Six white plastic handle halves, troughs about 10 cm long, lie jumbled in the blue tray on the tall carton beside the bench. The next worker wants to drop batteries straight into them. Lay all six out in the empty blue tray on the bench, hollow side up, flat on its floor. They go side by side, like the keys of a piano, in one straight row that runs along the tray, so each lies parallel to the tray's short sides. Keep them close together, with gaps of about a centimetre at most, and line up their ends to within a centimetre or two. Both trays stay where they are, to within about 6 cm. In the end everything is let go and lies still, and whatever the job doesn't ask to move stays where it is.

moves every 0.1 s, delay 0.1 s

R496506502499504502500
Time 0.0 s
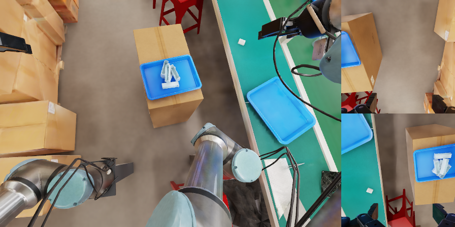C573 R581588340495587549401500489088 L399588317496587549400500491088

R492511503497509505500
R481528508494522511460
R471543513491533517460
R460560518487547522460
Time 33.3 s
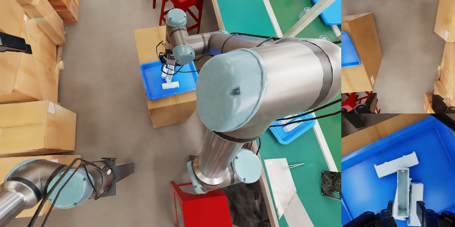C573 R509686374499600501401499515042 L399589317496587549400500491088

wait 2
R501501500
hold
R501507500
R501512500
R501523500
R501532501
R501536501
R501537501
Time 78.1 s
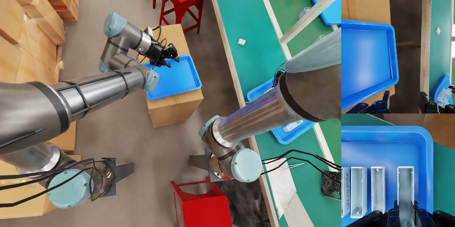C573 R652677340500600500450500586023 L512653359570571509570430508050

R503528494
R504532493
R504533493
R503527494
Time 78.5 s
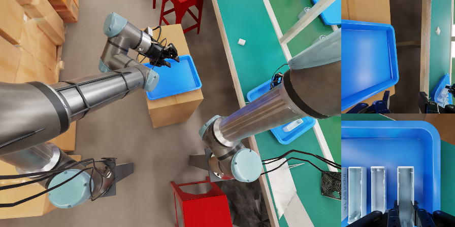C573 R653683339500600500450500586023 L512653359570571509570430508050

R502521496
R501513497
R501508499
R500505499500500500514
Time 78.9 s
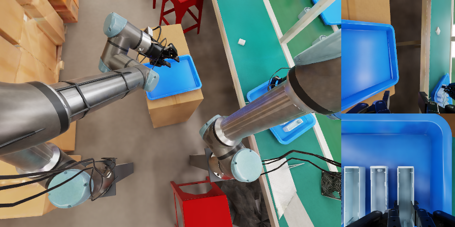C573 R654688338500600500450500586023 L512653359570571509570430508050

R500503500500500500508
R500502500500500500508
R500501500500500500508
hold
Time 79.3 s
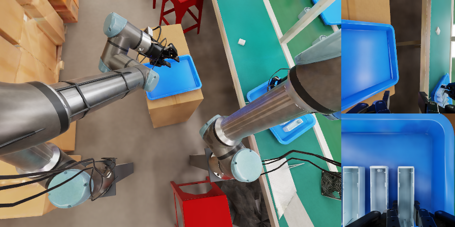C573 R654689338500600500450500586032 L512653359570571509570430508050

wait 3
R500497500
R500494500
R500485500
R500476500
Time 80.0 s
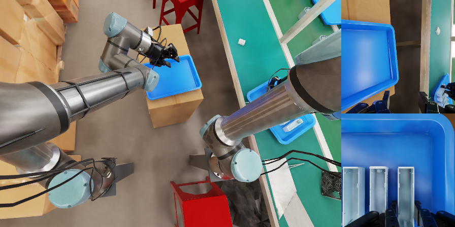C573 R653688337499600500450500586031 L512653359570571509570430508050

R500469501500495500500
R499465502500489500500
R497469503500474500519
R494475504501460499519
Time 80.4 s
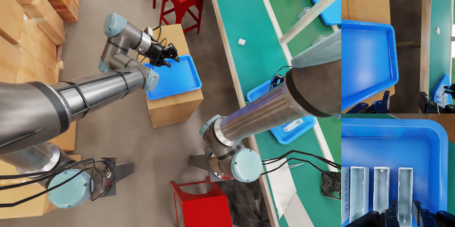C573 R653681338499600500442500581031 L512653359570571509570430508050

R491484506501443499519
R489492507501431500519
R487497508500422500505
R485501508500417500500
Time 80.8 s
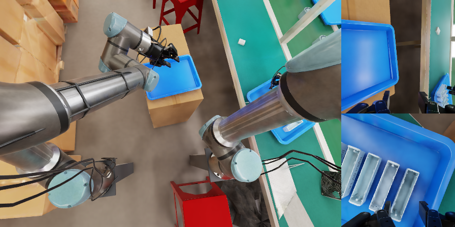C573 R652678339500600500413500549050 L512653359570571509570430508050

R485502508500417500500
R485503507500418500500
R487505506500430500500
R489507505500442500500
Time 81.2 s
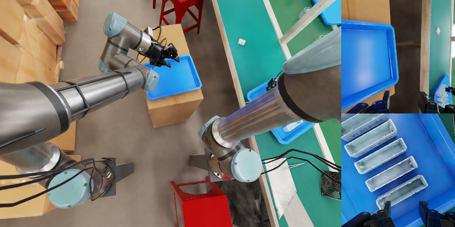C573 R648679341500600500403500476050 L512653359570571509570430508050

R493515504500460500500
R495524503500475500500
R497530502500486500500
R498533501500493500500
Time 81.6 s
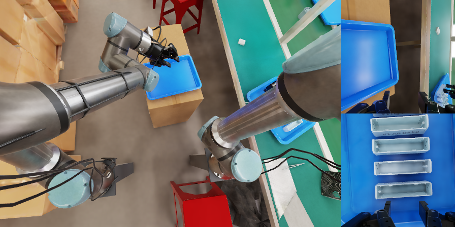C573 R646684341500600500413500451050 L512653359570571509570430508050

R499526500500496500500
R500519499
R503511494
R506506489
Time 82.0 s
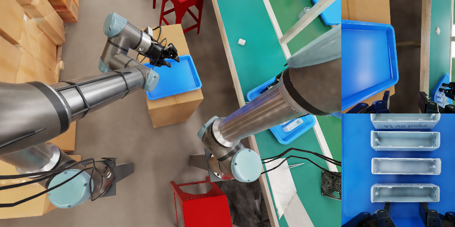C573 R646689341500600500414500449050 L512653359570571509570430508050

R510503482
R513501478
R515500475
R516499473
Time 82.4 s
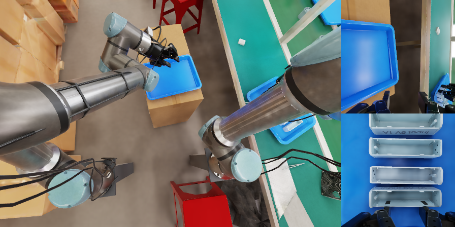C573 R649690337500600499414499449050 L512653359570571509570430508050

R517499472
R517499472
R517499471
R517499471
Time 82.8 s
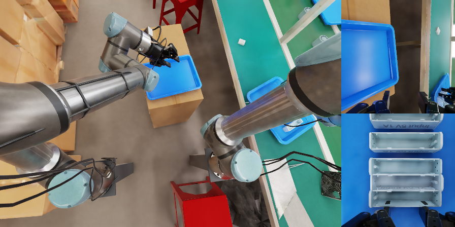C573 R653690329500600499414499449050 L512653359570571509570430508050

R517499472
R517499472
R514499477
R512498481
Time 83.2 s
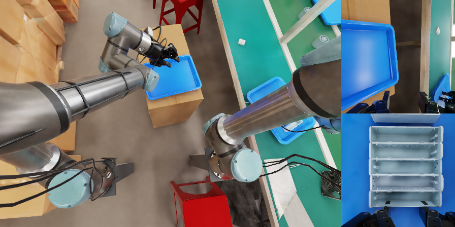C573 R657690323500600499414499449050 L512653359570571509570430508050

R508498487
R505498492
R503499496
R502499498
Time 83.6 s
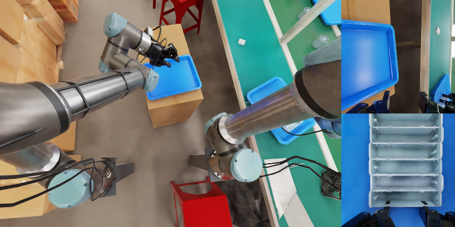C573 R658690320500600500414499449050 L512653359570571509570430508050

hold
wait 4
R498499503
R496498506
R495490509
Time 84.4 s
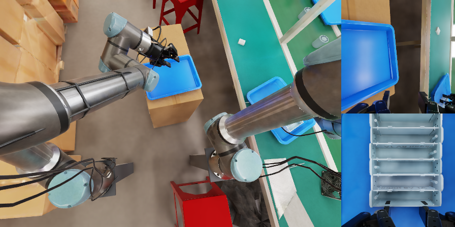C573 R659690320500600500414500449050 L512653359570571509570430508050

R494482511
R494461510
R495443509
R495424507
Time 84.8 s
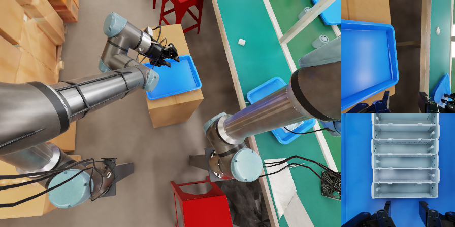C573 R657684322500600500414500449050 L512653359570571509570430508050

R496412506
R496417505
R497427504
R497449503
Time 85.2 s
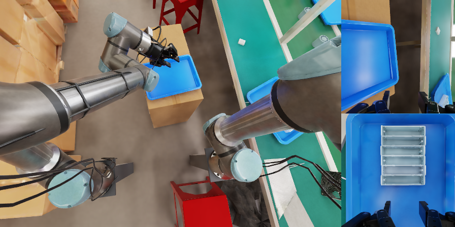C573 R657665324500600500414500449050 L512653359570571509570430508050

R498467502
R498482501
R499491501
R499496500
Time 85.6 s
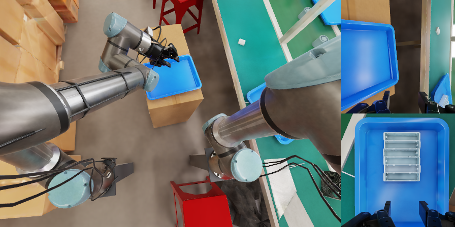C573 R656657324500600500414500449050 L512653359570571509570430508050

R500498500
hold
hold
hold
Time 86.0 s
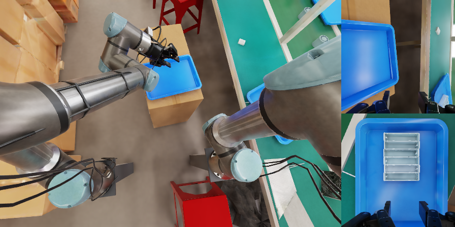C573 R656656324500600500414500449050 L512653359570571509570430508050

hold
hold
hold
hold
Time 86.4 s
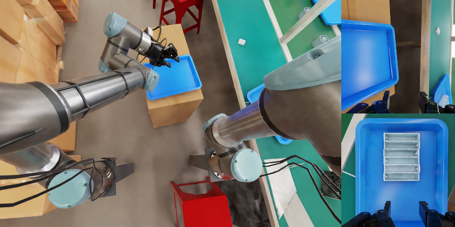C573 R656656324500600500414500449050 L512653359570571509570430508050

hold
hold
hold
hold
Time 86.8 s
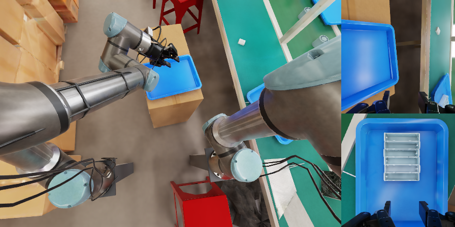C573 R656656324500600500414500449050 L512653359570571509570430508050

hold
hold
hold
hold
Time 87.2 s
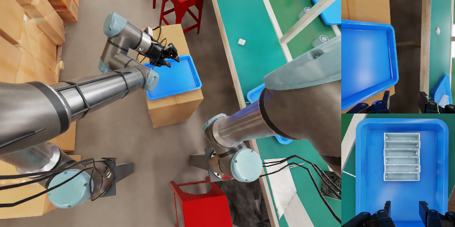C573 R656656324500600500414500449050 L512653359570571509570430508050

done
